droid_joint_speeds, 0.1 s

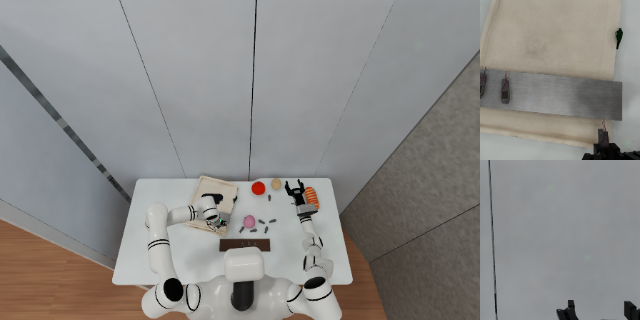R joints 34 116 -58 -8 150 59 -154, 575 -267 182, 98 20 3, 20 -98 -9, 62. L joints -70 -82 154 83 -77 -61 -69, 363 125 118, 15 -3 -99, -5 -100 2, 13. Camera -83 1 1403, 55 1 -84, 0 -100 -1

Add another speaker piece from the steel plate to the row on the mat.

[0.00, 0.00, 0.00, 0.00, 0.00, 0.00, 0.00, 0.00, -0.14, -0.33, 0.09, 0.14, 0.31, -0.10, -0.72, 1.00]
